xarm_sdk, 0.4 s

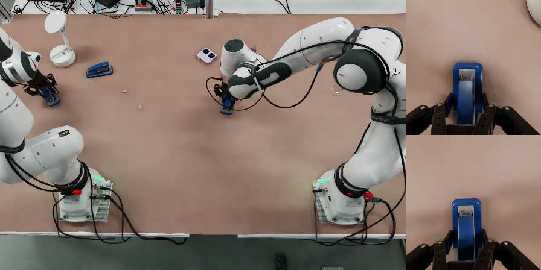R 390 -85 52, -1 -3 -100, -23 -97 3, 55. L 444 795 22, -1 0 -100, 59 -81 -1, 55. Camera -286 19 1137, 42 1 -91, 1 -100 -1
right.set_servo_cartesian([390.3, -85.4, 51.8, 178.1, 0.4, -13.2])
right.set_gripper_position(521)
left.set_servo_cartesian([444.1, 795.2, 22.1, -179.7, 0.3, 36.4])
left.set_gripper_position(520)

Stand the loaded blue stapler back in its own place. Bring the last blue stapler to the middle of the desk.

right.set_servo_cartesian([378.5, -138.7, 59.2, 179.7, 0.1, -13.5])
right.set_gripper_position(140)
left.set_servo_cartesian([446.3, 765.4, 56.5, -179.9, 0.5, 32.7])
left.set_gripper_position(133)
